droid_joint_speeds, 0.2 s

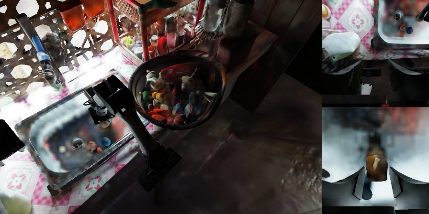R joints 0 135 76 -13 -1 15, 423 -198 -106, 30 2 -95, -24 -97 -9, 57. L joints -14 87 110 -87 -6 -12, 280 152 311, 45 0 -90, 0 -100 0, 59. Camera -199 -4 941, 38 -39 -84, -70 -71 2

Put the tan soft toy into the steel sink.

[-0.01, 0.00, -0.02, 0.03, 0.00, -0.01, 0.33, 0.00, 0.00, 0.00, 0.00, 0.00, 0.00, 0.33]
